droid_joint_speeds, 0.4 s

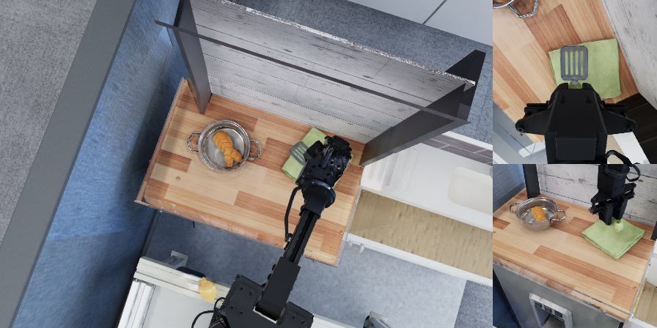R joints -9 20 8 4 61 -72, 351 -50 70, -1 0 -100, 87 -49 -1, 17. Camera 224 48 898, 11 3 -99, 33 -94 0

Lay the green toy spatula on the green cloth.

[-0.07, 0.24, -0.02, 0.02, -0.23, -0.11, 1.00]
